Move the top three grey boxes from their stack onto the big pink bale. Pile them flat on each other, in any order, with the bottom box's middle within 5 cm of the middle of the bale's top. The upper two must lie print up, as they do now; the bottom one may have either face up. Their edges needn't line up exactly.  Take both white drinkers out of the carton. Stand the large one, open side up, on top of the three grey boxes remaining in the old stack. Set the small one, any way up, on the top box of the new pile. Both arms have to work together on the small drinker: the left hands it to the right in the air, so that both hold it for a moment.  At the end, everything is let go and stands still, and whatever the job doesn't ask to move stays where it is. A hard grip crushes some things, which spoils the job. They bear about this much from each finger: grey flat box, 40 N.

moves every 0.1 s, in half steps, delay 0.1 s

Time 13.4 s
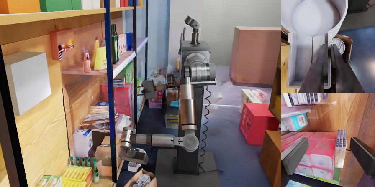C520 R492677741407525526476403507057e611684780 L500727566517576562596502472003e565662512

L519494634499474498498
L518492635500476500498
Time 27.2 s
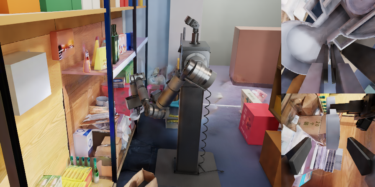C520 R510695700419528448479404481048e610673812 L500701679515597520591479536003e519658598

R469502478
R485500489
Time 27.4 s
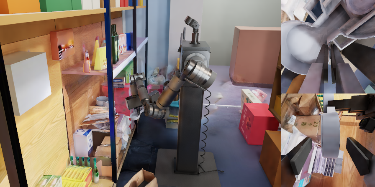C520 R506696698419528448479404482047e606675808 L500701679515597520591479536003e519658598

R496500495e505504491
Re511504494
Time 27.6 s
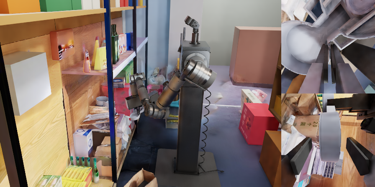C520 R504696697419527448479404481047e605675807 L500701679515597520591479536003e519658598

hold
hold
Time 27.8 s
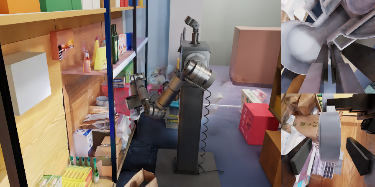C520 R504696697419528448479404481047e606675807 L500701679515597520591479536003e519658598

R500498500500500500466
R500500500500500500466
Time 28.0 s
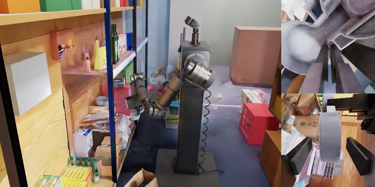C520 R504696697419528448479404481037e606675807 L500701679515597520591479536003e519658598

R500500500500500500486
R500500500500500500491
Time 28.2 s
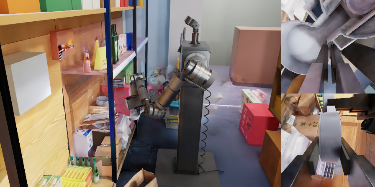C520 R504696697419528448479404481022e606675807 L500701679515597520591479536003e519658598

R500500500500500500491
R500500500500500500491
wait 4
L500500500500500500514
L500500500500500500512
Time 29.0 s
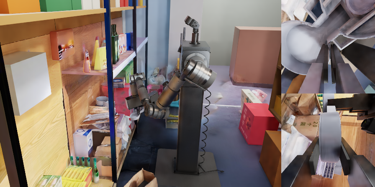C520 R504696697419528448479404481022e606675807 L500701679515597520591479536007e519658598

L497482497
R498500501 L495464494
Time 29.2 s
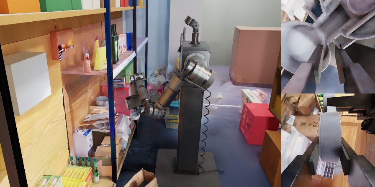C520 R504696697419528448479404481022e606675807 L499700679514597519591479537015e519657598

R494488518498506501490e529504492 L494440474
R491478533497512503490e547504488 L494420455
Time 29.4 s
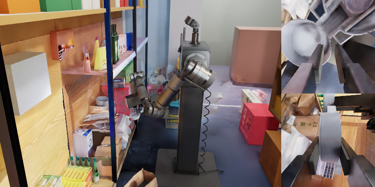C520 R504695698418527449479404481022e607676806 L499696677515597519591479537015e517656598

R487464563493520504490 L501436435e472488453
R480448586489528506490 L507458417e480502434
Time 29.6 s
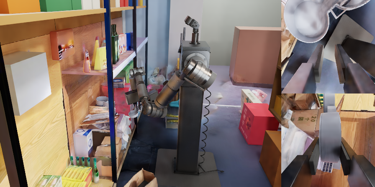C520 R502692702415525453480403484022e612676805 L500687672515597519591479537015e515655596

R471440601491530508490 L503478428
R467438605492528506490 L504486455
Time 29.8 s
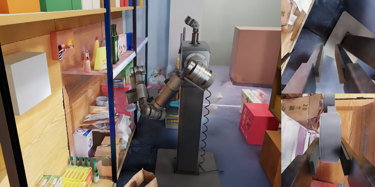C520 R499686712410521462481402490022e618676804 L500683663514597519591480536015e513655590

R457436605496524508490 L502494477
R451434605498522510490e506492511 L501500494
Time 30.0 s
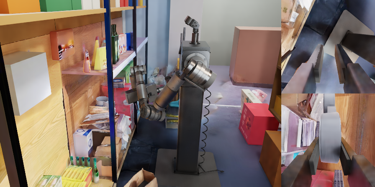C520 R495679723406518471483402494022e621675805 L500682660514597519591480536015e513655587

R448434604499522508490e499494508
R448434607498522507490
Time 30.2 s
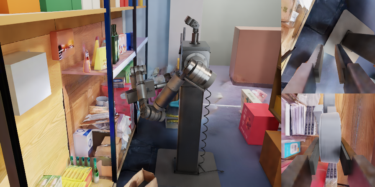C520 R490672735403514479486401497022e621674806 L500682659514597519591480536015e513656587

R448434607498522510490 Le492492494
R447438608500522510490 Le491492492
